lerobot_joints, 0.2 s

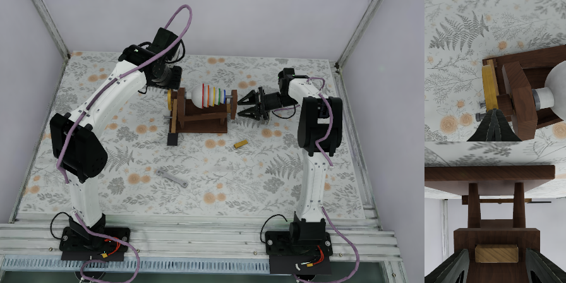R joints 1 134 101 -54 -66 93, 447 -137 82, 0 92 -40, -100 -1 -1, 45. L joints -29 112 113 -61 -10 -16, 441 103 223, 52 -8 -85, -16 -99 0, 0. Camera -188 -18 956, 49 -2 -87, 1 -100 3
{"right_j1.pos": 1.4, "right_j2.pos": 134.4, "right_j3.pos": 101.5, "right_j4.pos": -53.8, "right_j5.pos": -66.3, "right_j6.pos": 92.8, "right_grip.pos": 49, "left_j1.pos": -28.6, "left_j2.pos": 111.6, "left_j3.pos": 113.1, "left_j4.pos": -60.6, "left_j5.pos": -10.2, "left_j6.pos": -16.5, "left_grip.pos": 0}

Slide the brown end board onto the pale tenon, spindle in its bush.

{"right_j1.pos": 2.2, "right_j2.pos": 134.5, "right_j3.pos": 101.1, "right_j4.pos": -52.0, "right_j5.pos": -66.2, "right_j6.pos": 94.4, "right_grip.pos": 48, "left_j1.pos": -28.4, "left_j2.pos": 111.3, "left_j3.pos": 111.5, "left_j4.pos": -59.2, "left_j5.pos": -10.0, "left_j6.pos": -16.4, "left_grip.pos": 0}
